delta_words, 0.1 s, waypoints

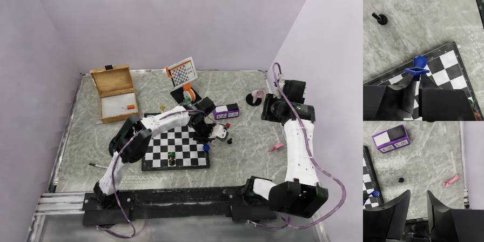R 371 707 460, 9 77 63, 99 0 -14, 31. L 136 869 412, 56 79 -25, -40 -1 -92, 6. Camera 953, 2 86 52, 100 -2 0

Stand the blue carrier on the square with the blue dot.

R right 0 ccw 1 open 1 L left 57 up 29 away 19 tipaway 1 cw 1 tipright 4 close 6
